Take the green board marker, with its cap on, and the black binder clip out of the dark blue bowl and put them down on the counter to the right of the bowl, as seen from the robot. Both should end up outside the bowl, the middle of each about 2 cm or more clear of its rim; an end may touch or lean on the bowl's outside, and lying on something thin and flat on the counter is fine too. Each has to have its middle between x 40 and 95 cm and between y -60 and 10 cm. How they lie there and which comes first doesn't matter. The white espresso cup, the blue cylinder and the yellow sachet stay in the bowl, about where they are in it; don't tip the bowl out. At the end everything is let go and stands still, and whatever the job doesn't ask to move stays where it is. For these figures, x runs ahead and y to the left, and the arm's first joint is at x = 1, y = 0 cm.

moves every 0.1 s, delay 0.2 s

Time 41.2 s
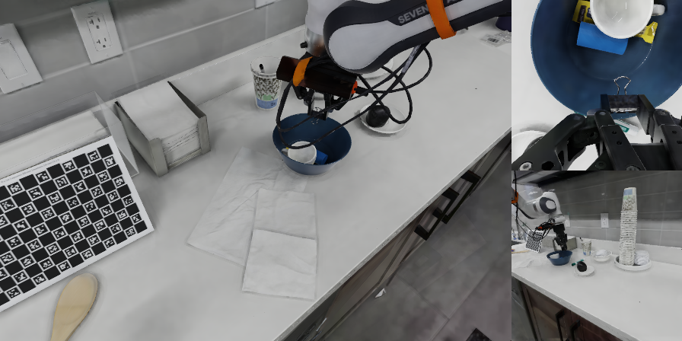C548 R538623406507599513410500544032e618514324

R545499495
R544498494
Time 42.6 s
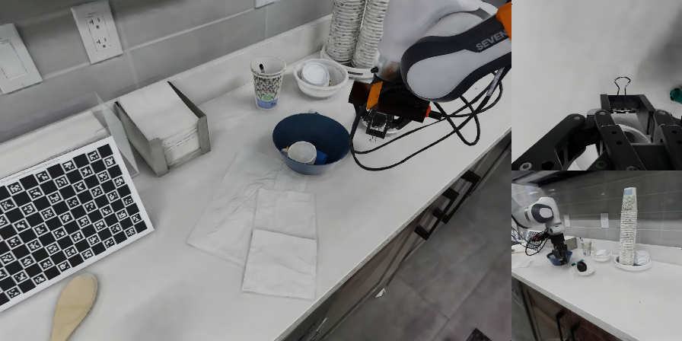C548 R573635403509599511411503545032e632505320

R498531505
R497523505
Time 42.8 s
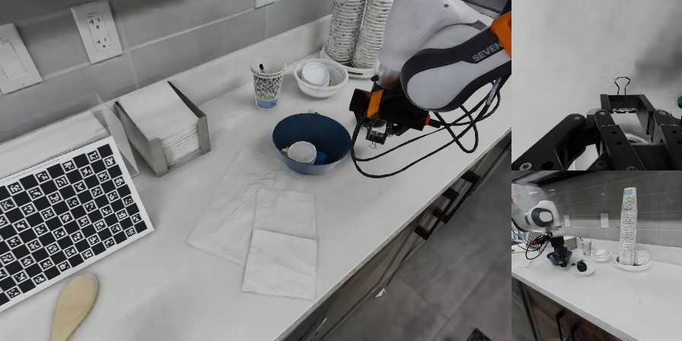C548 R573639402508599512410502545032e631506321

R497515505
R497508505501500503518
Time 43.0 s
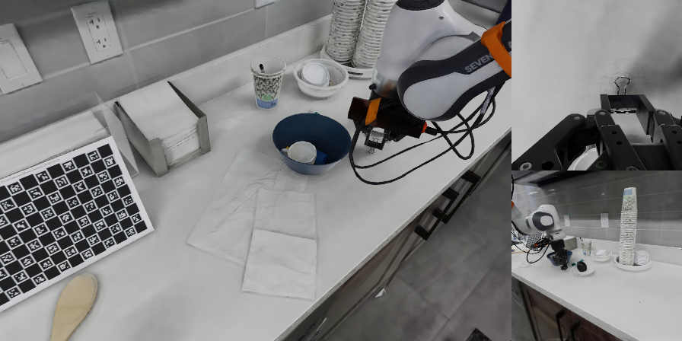C548 R574643402509599512410503544032e629507322

R496505505501500503518
R497503505501500503518
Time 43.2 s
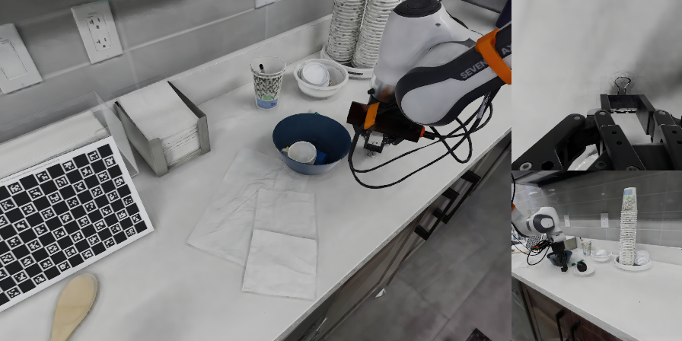C548 R574645402509599512410503544032e628508323

R497504505501500503511
R498504503
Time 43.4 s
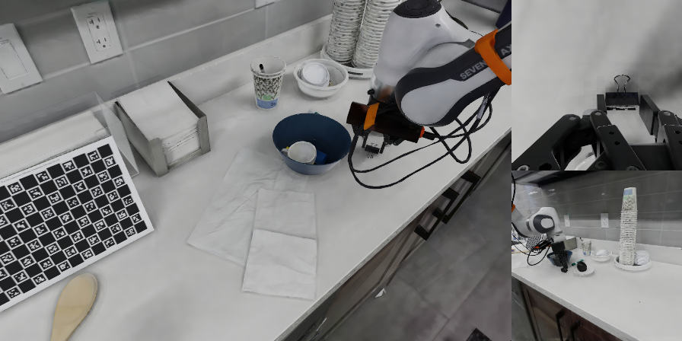C548 R573645403508599512410502544048e628508323

R498504500
R498503498
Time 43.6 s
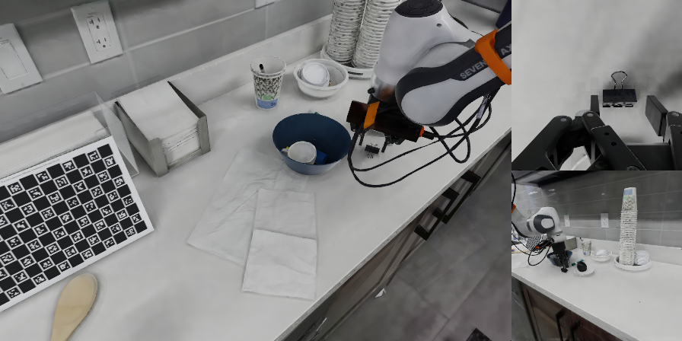C548 R573645404508599513410501544050e628508323

R498502498
R499500498
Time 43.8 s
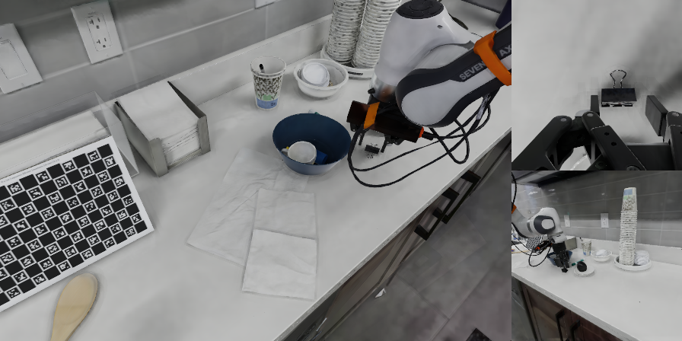C548 R573646404507599513410500544050e628509324

hold
hold
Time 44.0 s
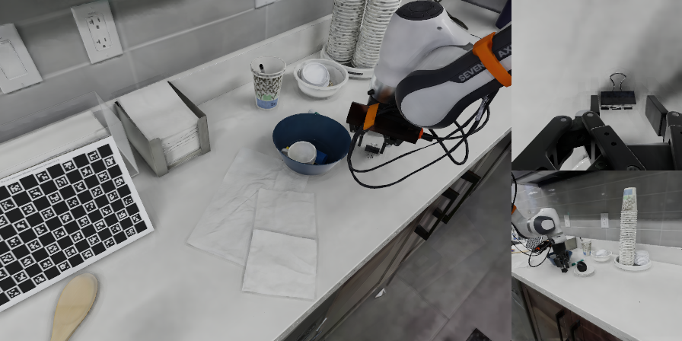C548 R573646404506599513410500544050e627509324

hold
R500487500
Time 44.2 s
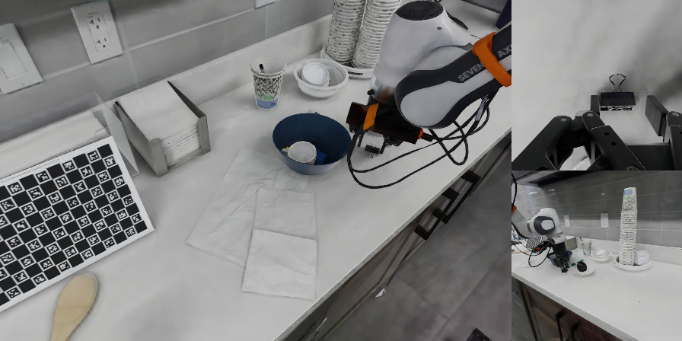C548 R573646404506599513410500544050e628509324

R500474500
R500454500
R502438498
R503431497
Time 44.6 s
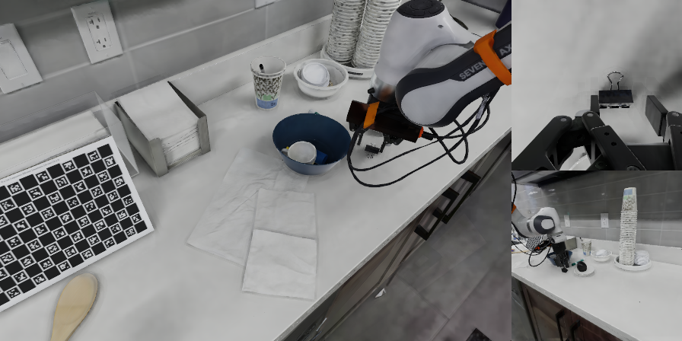C548 R572645404505599513410499544050e628508323

R504432496
R504452495
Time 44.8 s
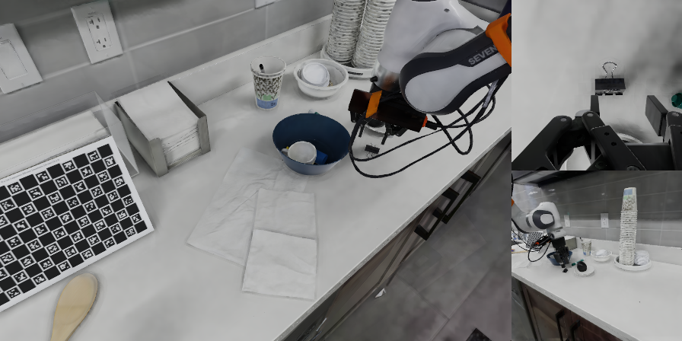C548 R572637404505599513410498544050e632506321

R504472495
R504488496499500497500
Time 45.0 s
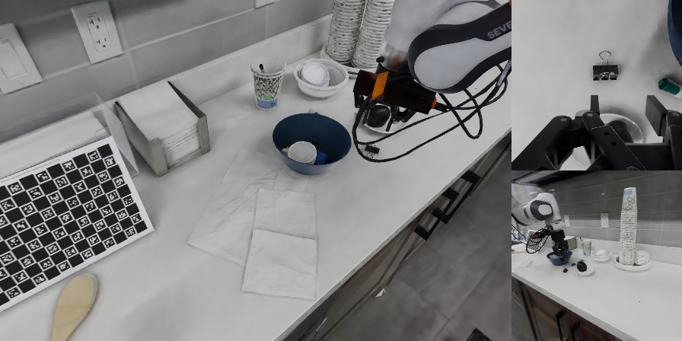C548 R572627405504599513410498544050e636503318

R504497497499500497500
R503498499500500497500
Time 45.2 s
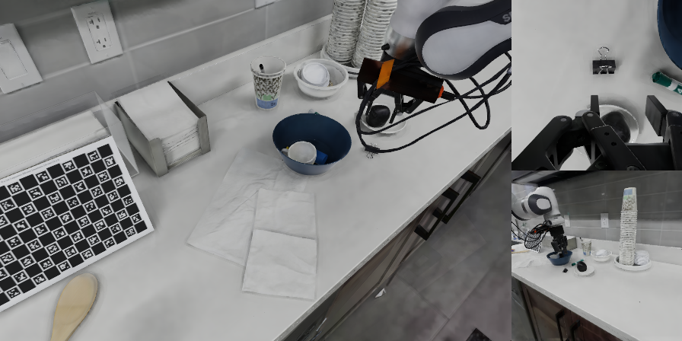C548 R572623404504599513410498544050e638502316

R501497501
R500497502
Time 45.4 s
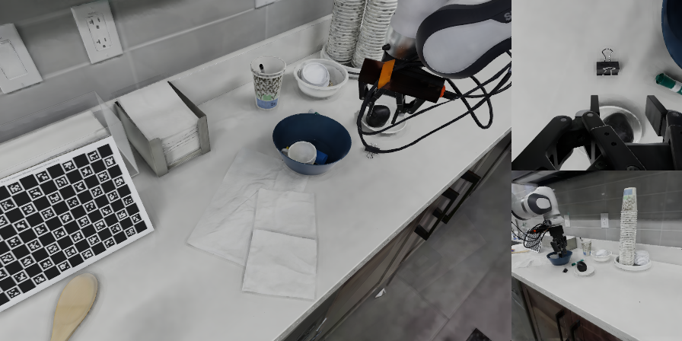C548 R573623403505599512410499544050e638502316

R499497502
R500498502
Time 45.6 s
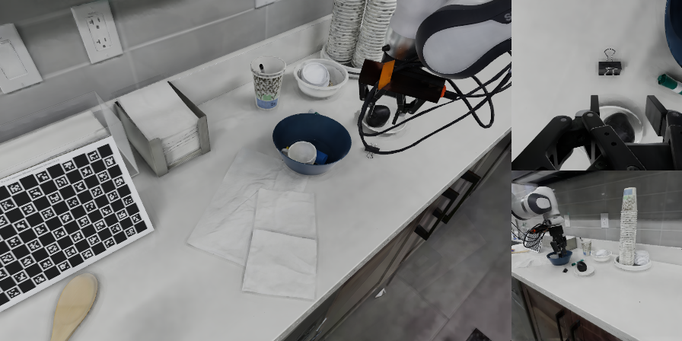C548 R573623403506599512410500543050e638502315

hold
hold
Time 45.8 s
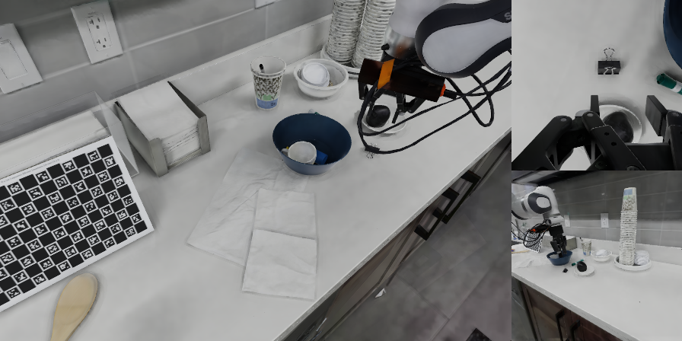C548 R573623403506599513410500543050e638502315

hold
hold
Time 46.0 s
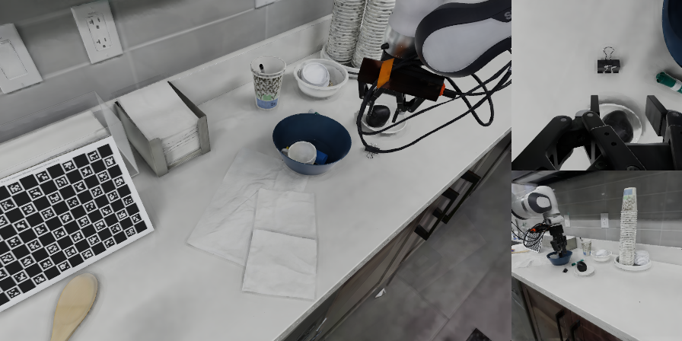C548 R573622403506599513410500544050e638502315

hold
hold
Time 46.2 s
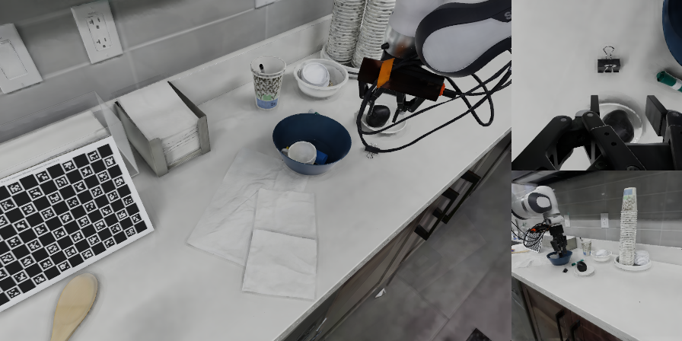C548 R573622404506599513410500544050e638502315

hold
hold
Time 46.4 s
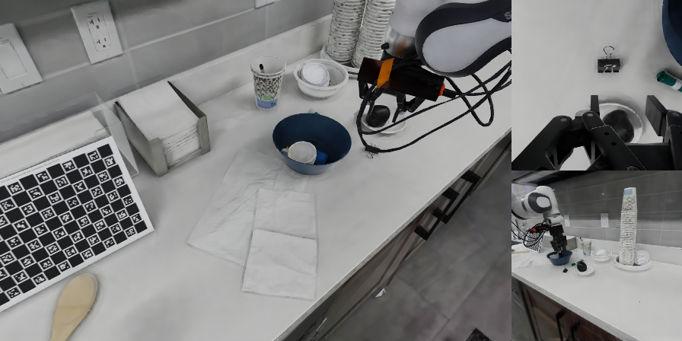C548 R573622404506599513410500544050e638502315

hold
hold
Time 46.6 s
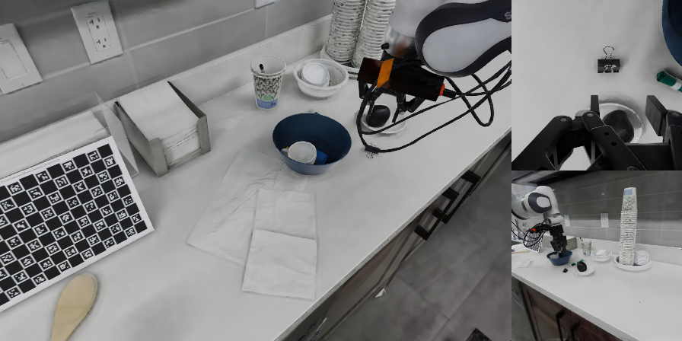C548 R573622404506599513410500544050e638502315

hold
hold
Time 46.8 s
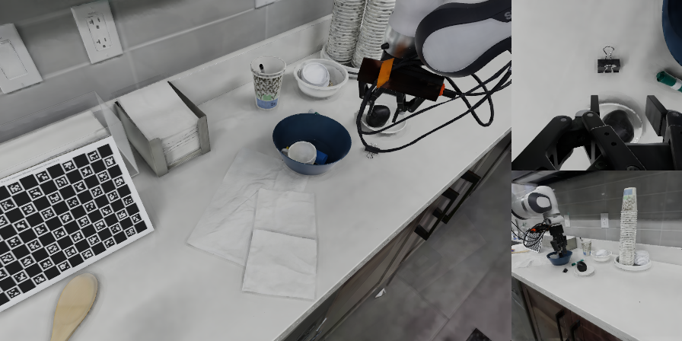C548 R573622404506599513410500544050e638502315

hold
hold
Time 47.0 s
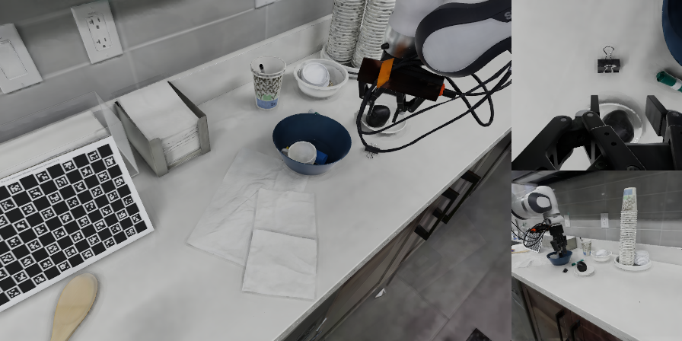C548 R573622404506599513410500544050e638502315

hold
hold
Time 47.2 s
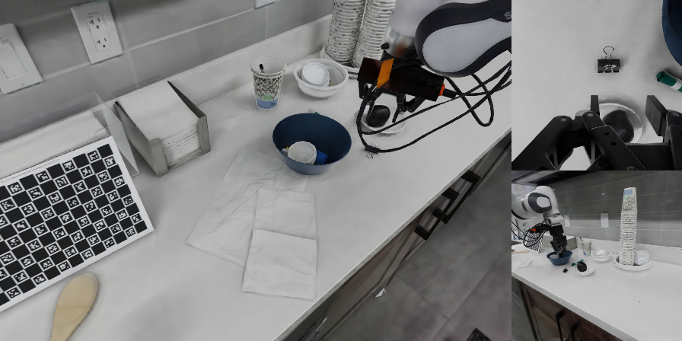C548 R573622404506599513410500544050e638502315

done
